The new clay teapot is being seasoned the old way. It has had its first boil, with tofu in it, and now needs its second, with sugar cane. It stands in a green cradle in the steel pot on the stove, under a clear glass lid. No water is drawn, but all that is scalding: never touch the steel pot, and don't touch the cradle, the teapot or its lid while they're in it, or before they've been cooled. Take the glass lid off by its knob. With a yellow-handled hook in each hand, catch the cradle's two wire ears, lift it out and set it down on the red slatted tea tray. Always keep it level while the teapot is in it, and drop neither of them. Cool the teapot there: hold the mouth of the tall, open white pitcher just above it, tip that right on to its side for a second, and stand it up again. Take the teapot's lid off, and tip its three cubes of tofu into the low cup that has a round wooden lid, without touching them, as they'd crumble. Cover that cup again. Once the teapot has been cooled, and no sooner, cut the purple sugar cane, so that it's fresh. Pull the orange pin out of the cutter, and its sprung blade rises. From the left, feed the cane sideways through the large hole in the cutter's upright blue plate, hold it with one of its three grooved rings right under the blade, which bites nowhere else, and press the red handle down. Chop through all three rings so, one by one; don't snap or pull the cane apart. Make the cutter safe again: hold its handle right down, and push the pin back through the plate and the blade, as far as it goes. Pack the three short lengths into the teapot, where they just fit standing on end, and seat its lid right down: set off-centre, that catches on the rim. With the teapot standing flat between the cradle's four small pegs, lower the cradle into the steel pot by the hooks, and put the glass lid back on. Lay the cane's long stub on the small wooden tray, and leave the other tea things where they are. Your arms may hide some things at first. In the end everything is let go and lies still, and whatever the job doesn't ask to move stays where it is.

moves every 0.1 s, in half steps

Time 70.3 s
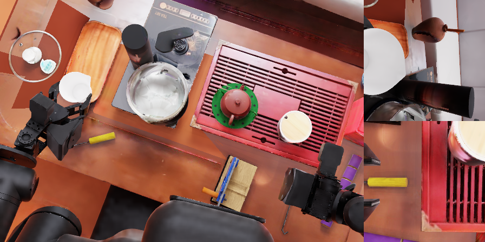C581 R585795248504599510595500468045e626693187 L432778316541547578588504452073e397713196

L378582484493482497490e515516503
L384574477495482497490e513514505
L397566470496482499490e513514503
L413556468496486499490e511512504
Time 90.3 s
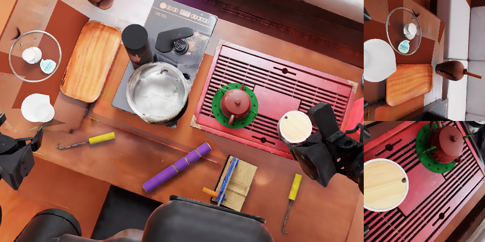C581 R582781287473587542584501554104e631677210 L395785298528549582595499468103e399708185

hold
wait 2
R495518515e494512520
R481552541e479536554
R473562545e475544561
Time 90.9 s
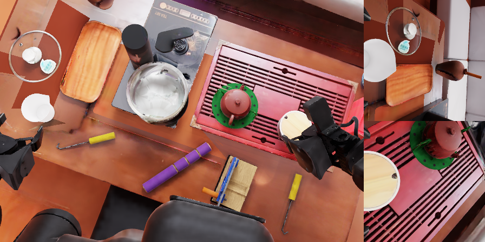C581 R580786292473586542584500554104e629680214 L395785298528549582595499468103e399708185

R482538520e485526534
R497512503
hold
hold
hold
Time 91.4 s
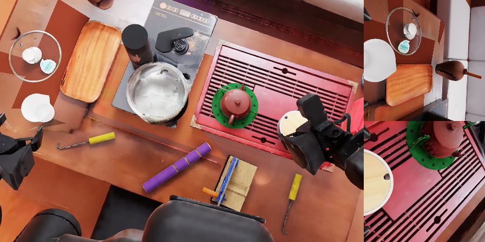C581 R579789294473587542584500554104e628683218 L395785298528549582595499468103e399708185

R500502498500500500469
R500502498500500500469
R500502500500500500476
R501504496500500500488
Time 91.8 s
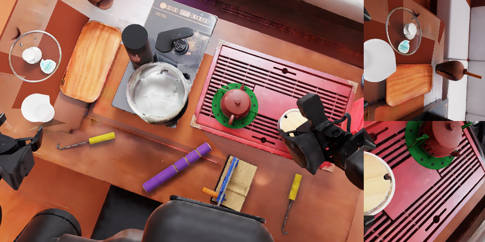C581 R579789294473586542584500554085e628683218 L395785298528549582595499468103e399708185

R501502496500500500488
R501502496500500500488
R501486496
R502470498
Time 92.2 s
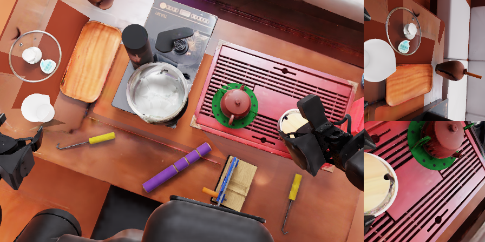C581 R579789293473587542584500554085e628683217 L395785298528549582595499468103e399708185

R499474504
R497482513
R498490511
R498490509
R498492509
R500492508
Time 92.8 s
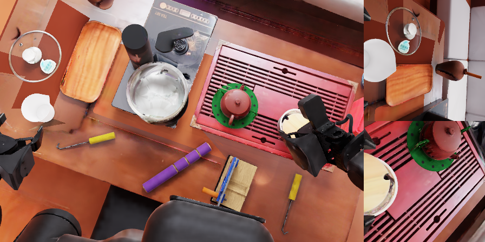C581 R579786293473587541584501554085e629681216 L395785298528549582595499468103e399708185

R500494508
R499496506
R498498502
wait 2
R509496486e505494487
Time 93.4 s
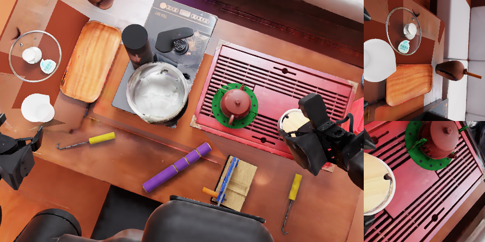C581 R579785293473586542584500554085e629680215 L395785298528549582595499468103e399708185

R529484448e518476451
R549472405498500498490e525458408
R549464380e522448387
R532462388e512450391
